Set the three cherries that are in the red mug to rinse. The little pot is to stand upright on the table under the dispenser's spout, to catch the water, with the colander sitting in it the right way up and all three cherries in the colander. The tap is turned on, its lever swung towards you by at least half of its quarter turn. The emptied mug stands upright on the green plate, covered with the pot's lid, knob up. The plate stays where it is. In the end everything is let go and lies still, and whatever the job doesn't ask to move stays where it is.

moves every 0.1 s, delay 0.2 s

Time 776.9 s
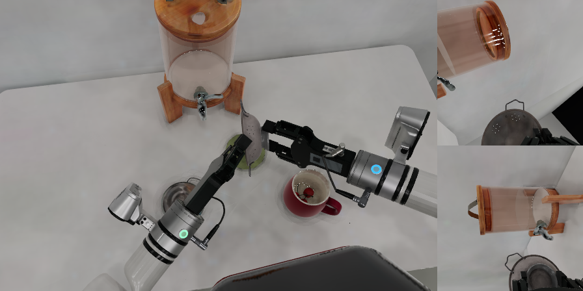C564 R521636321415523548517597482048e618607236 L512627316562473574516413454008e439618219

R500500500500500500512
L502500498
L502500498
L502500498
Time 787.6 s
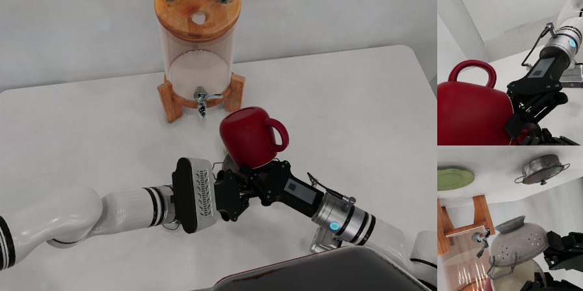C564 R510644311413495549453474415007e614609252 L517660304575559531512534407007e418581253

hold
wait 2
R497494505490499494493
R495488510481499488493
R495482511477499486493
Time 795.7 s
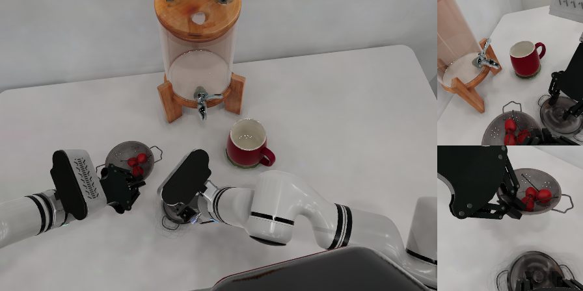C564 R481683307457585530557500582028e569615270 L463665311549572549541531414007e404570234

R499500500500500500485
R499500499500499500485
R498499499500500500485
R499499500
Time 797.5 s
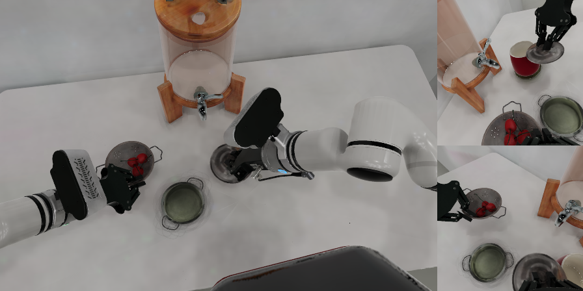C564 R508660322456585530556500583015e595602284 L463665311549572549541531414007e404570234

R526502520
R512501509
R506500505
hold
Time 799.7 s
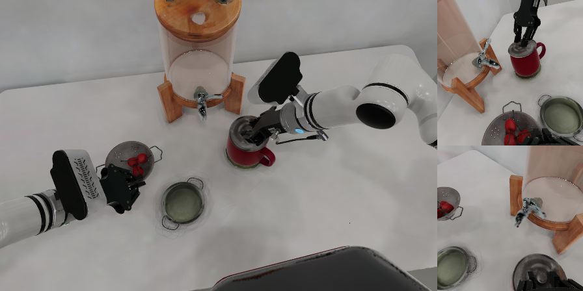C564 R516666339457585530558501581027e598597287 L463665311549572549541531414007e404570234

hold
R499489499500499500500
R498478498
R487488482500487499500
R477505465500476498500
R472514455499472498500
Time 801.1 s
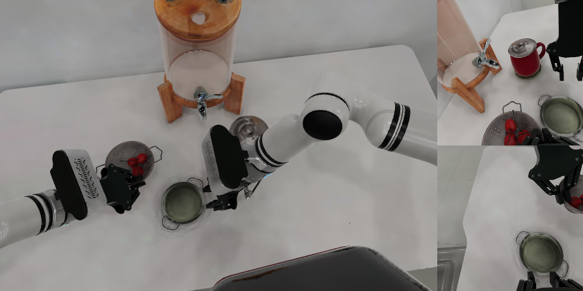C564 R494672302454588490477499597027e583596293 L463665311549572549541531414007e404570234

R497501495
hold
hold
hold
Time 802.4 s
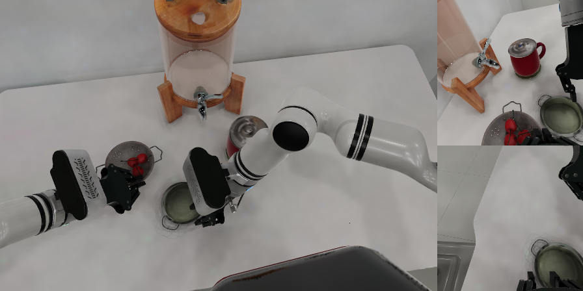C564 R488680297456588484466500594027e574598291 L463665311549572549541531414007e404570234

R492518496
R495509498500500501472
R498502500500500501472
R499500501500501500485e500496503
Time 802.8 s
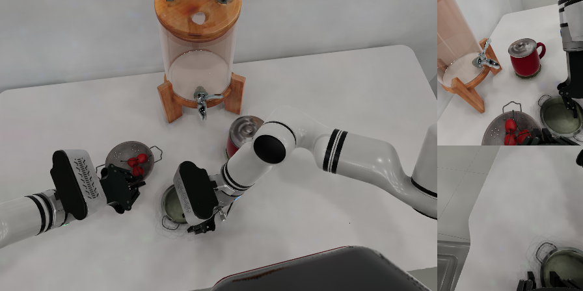C564 R484689295456588483464500593021e568601288 L463665311549572549541531414007e404570234

R500500501500501500492e500496503
R501500502500500500492
R501500502500500500492
hold
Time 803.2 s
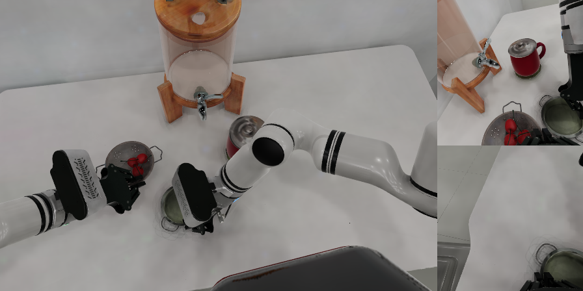C564 R484689295456588483464500593008e568601289 L463665311549572549541531414007e404570234

hold
hold
hold
R500490504500502500492
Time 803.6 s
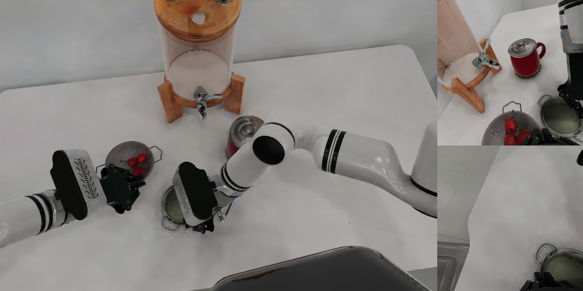C564 R484689295456588483465500594008e568600289 L463665311549572549541531414007e404570234

R500481507500503500492
R501485525501510500492
R502493541501518500492
R503497550501522500492
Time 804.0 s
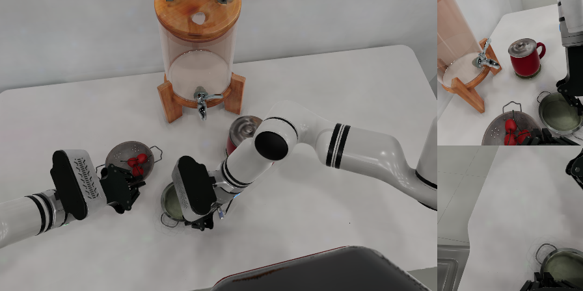C564 R484685297455588485470501595008e569599290 L463665311549572549541531414007e404570234

R502498550501523501492
R502499549501522501492
R502500548501522500492
R501501538501516500492
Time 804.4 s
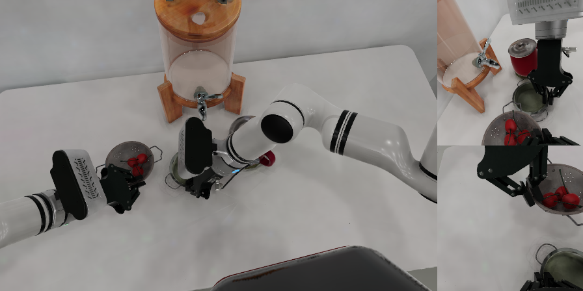C564 R484684316453588500501501600008e569597292 L463665311549572549541531414007e404570234

R500503526500510500492
R501506516500506500492
R501508510500503501492
R501509507
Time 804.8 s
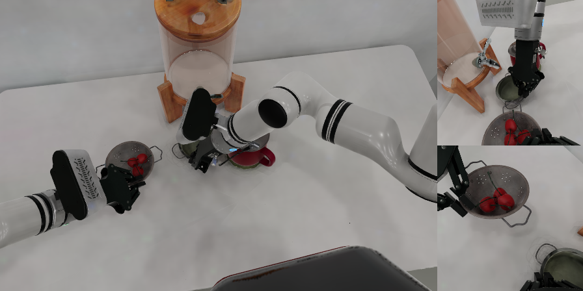C564 R486685331454588510523500597008e565596292 L463665311549572549541531414007e404570234

R503510507e490497500
R500506503
R499501501
R497499500
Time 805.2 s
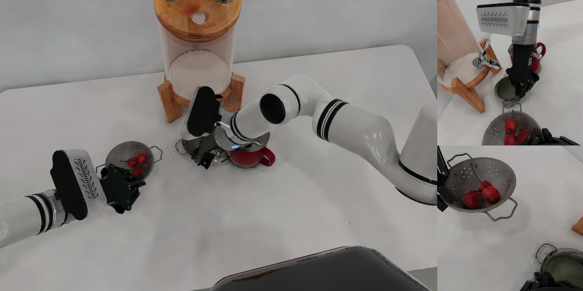C564 R487688334454588511525501597008e562595292 L463665311549572549541531414007e404570234

R498500499
hold
hold
hold
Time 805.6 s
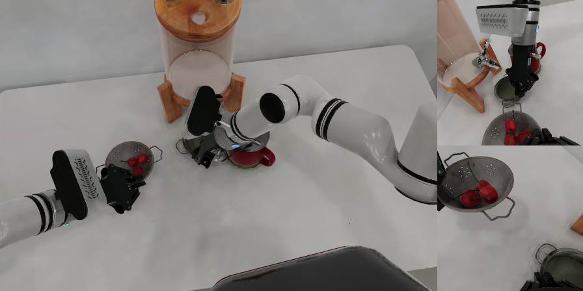C564 R487688334454588511525501597008e562595292 L463665311549572549541531414007e404570234

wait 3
R500500500500500500514
R500500500500500500513
R500500500500500500510
hold
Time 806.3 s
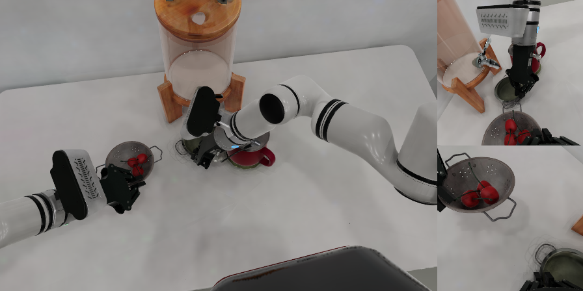C564 R486689334454588511525501597014e562595292 L463665311549572549541531414007e404570234

hold
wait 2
R504488499
R507476497
R515463499503499505500 L511504504500497500494
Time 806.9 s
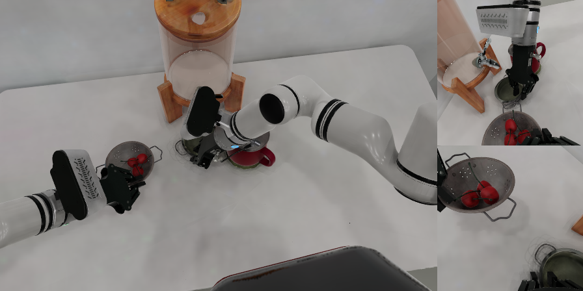C564 R486688334453588511525501597019e564595292 L463665311549572549541531414007e404570235

R521456499505499510500 L522507509500493499494
R531455504506500514500 L533507511500493498494
R533455507506501517500 L534508512500493498494
R542462518506503521480 L535507512500493498494
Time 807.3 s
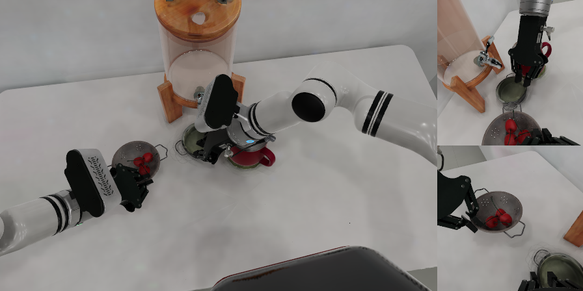C564 R490672332444581513523501597019e582594293 L467668313546572552547530417007e406571239

R549469526507503524480 L535508512500492498494
R545481537503506520491 L535508512500492498494
R532488540500505516500 L536508511500492498494
R514490531500502512500 L530507508500494499494e519521511
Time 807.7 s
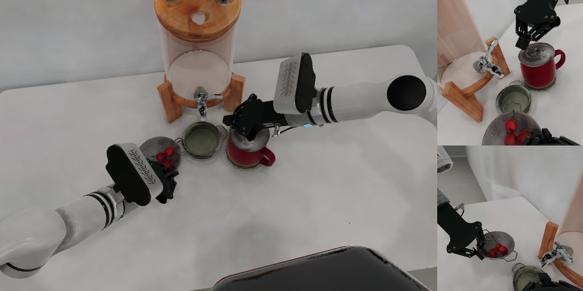C564 R505655341422558521524496597000e602598284 L479672319540571558558529424007e414574251

R506494523499501508500 L524506505499496499495e513522503
R499497511500499504500 L511506501498496498494
R498498503 L505503499
R498499498
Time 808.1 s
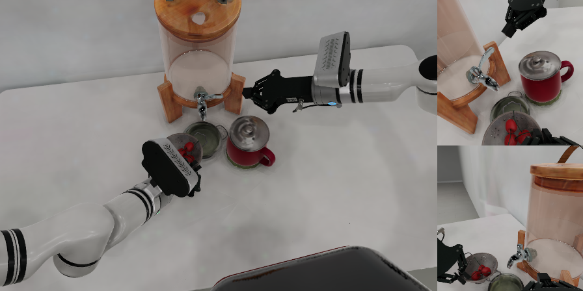C564 R512652354415546524527499596000e598600284 L489674322537571560564528428007e421581256

hold
hold
L507501512
L513503523
L519502528
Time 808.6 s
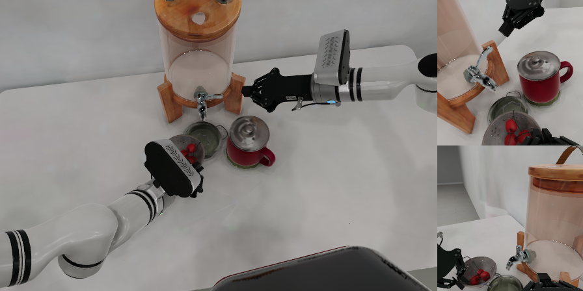C564 R512652354414546524526499596000e597600285 L490675323536571560565528429007e422582257

L521503528e523507513
L517506521e518512506
L513510513
L509514507
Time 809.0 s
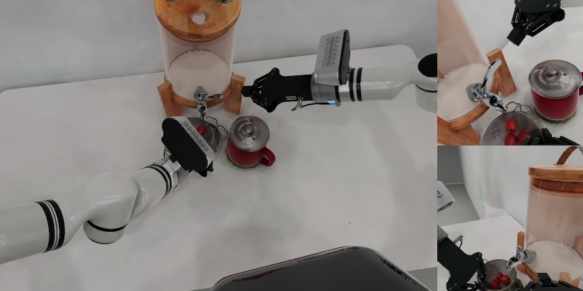C564 R512652354414545524526499597000e597600285 L495676335536571561564529429006e430584262

L507514505
L506515503
L505515502
L503509500e504512494
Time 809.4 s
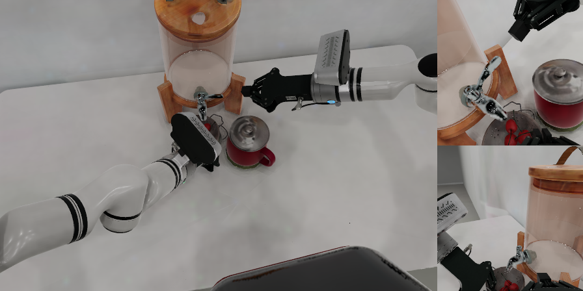C564 R512652354414545524526499597000e597600285 L498681339536571561565528429006e435588263

L502503499e500507495
L500502498
L500501499
L500501499
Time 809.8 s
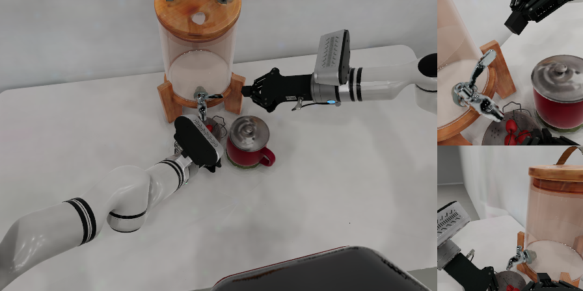C564 R512652354414545524526499597000e597600285 L499684339537571561564528429006e437592262

L500501499
L500502499
L500501499
L500501499500500500514
L500501499500500500513
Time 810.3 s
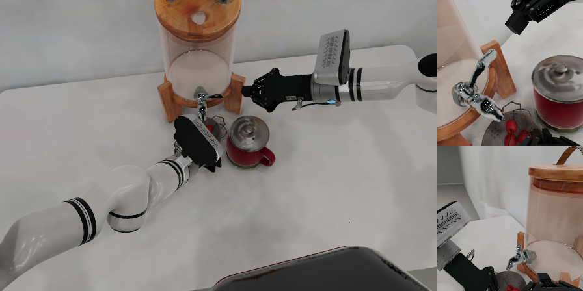C564 R512652354414545524526499597000e597600285 L499684339537571561564528429006e437592262

L500501499500500500510
hold
hold
hold
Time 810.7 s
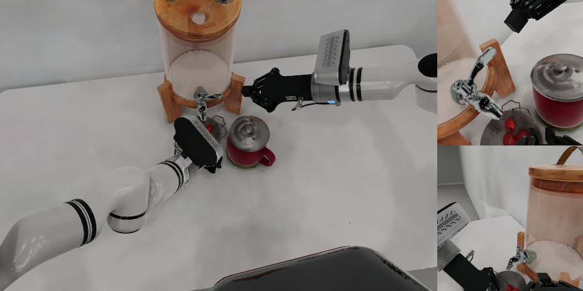C564 R512652354414545524526499597000e597600285 L498684339537571561565528429018e436592261

hold
L500486499
L499473498
R486501502 L487472486
R472503504499501500500 L475477471
R464504502 L465480461
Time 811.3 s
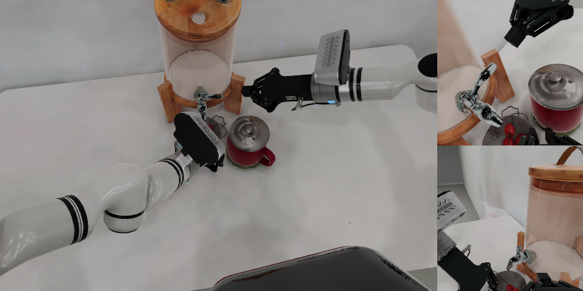C564 R511652354414545524526499596000e596600285 L499678337537570560564527428018e432588261

R466504501500501500500 L461478458e453494457
R479503493500506500500 L461479458500497501500e458494452
R489501485500510500500 L462483458498496500500
R495502481501513500500 L471487469
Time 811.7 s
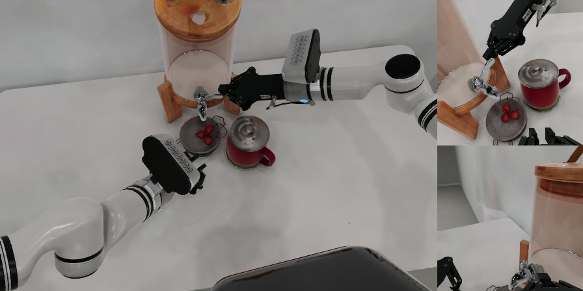C564 R499653355415545526530501595000e591601286 L488668320537570561564528428018e417584249

R496500484502515500500 L478490480
R495501486502512499500 L489494491e492499483
R494495493504508499500 L495498498e497503490
R490494494505510499500e473539457
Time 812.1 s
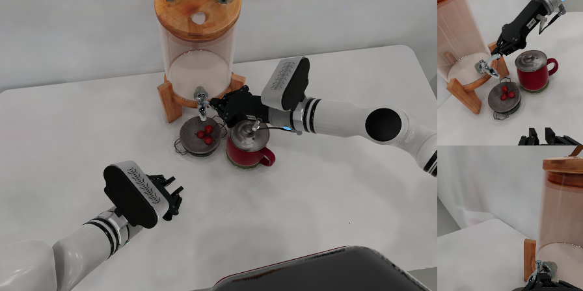C564 R496654348422547541549504587000e598606277 L479663308536571561565528429018e408580236

R497497490502510500500e473539452
R505500486498508501500
R528496487499504501500
R542493481
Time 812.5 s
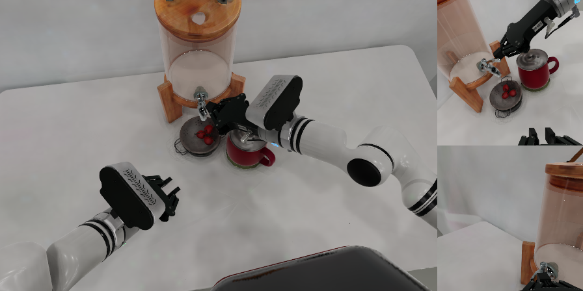C564 R495653346429546553560500580000e596614265 L478663308535571561565528429018e407580234

R556494478
R557493474
R546496477
R536497483
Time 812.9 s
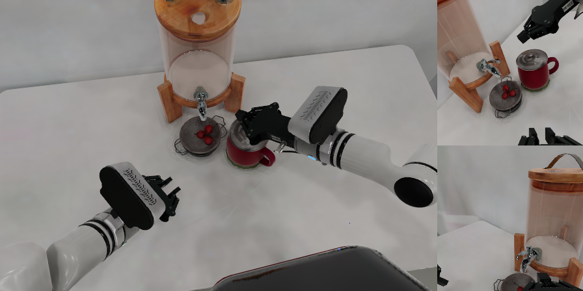C564 R512649338429545554561501579000e608611256 L478663308536571561565528429018e407580234

R518498491
R507500497 Le500504496
Le500504496
hold
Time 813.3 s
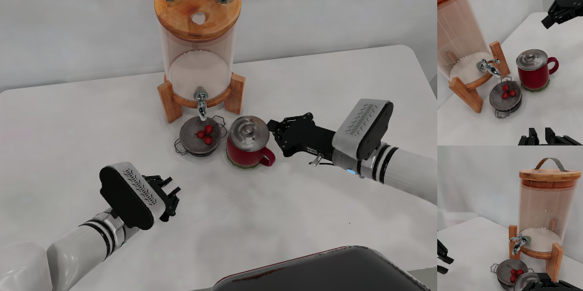C564 R524648333430546555562501579000e620604250 L478663308536571561565528429018e407580234

hold
hold
hold
hold
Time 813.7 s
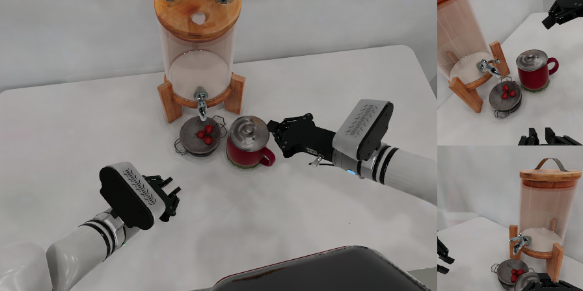C564 R524648333430545555562501579000e620604250 L478663308536571561565527430018e407581233

R500500500500500500540 L500500500500499500540
R500500500500500500540 L500500500500499500540
R500500500500500500540 L501499500501500500531
R500500500500500500533 L500499501501500500512
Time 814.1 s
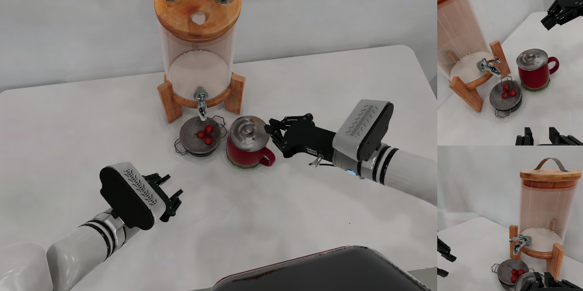C564 R524648332430545555562501579019e620604250 L478663308535571561566527430040e407581233

R500500500500500500520
R500500500500500500509
hold
hold
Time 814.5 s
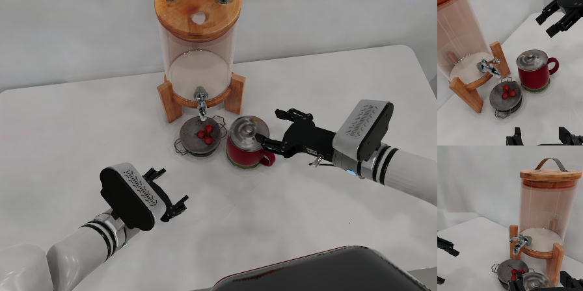C564 R524648332430545555562501579060e620604250 L478663308535571561566528430061e407582232

hold
hold
hold
hold
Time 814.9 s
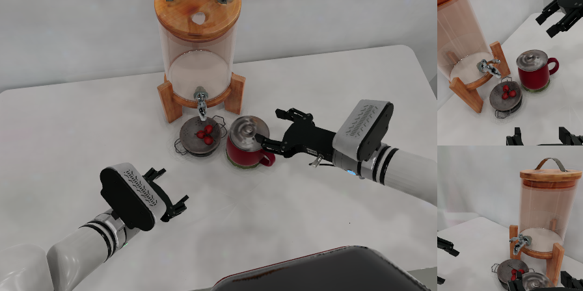C564 R524648332430545555562501579061e620604250 L478663308535571561566528430061e407582232

hold
hold
hold
hold
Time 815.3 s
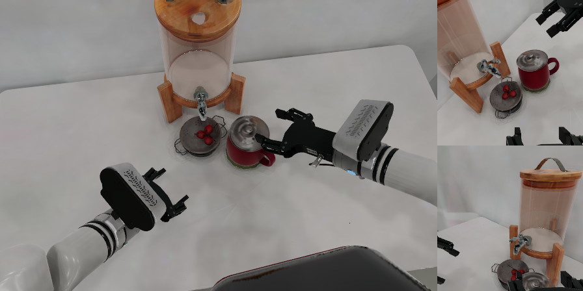C564 R524648332430545555562501579061e620604250 L478663308535571561566528430061e407582232

hold
hold
hold
hold
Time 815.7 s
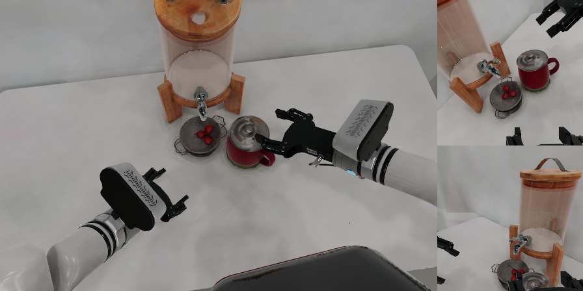C564 R524648332430545555562501579061e620604250 L478663308535571561566528430061e407582232

done
